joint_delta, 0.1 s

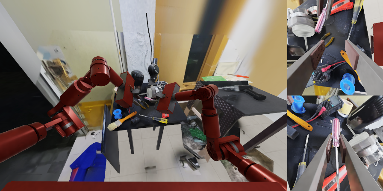R joints 149 -96 -100 -87 32 95 -47, 577 -54 115, 56 58 -58, 82 -37 43, 14. L joints -153 -100 143 -92 -42 100 21, 542 33 136, 33 -40 -85, -93 2 -37, 40. Torso joints 584. Base. Head 0 37. Camera 107 1 513, 79 0 -61, 0 -100 0

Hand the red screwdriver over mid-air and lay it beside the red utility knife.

R492506527481464524571486 L497473500521505549393501 B500500500
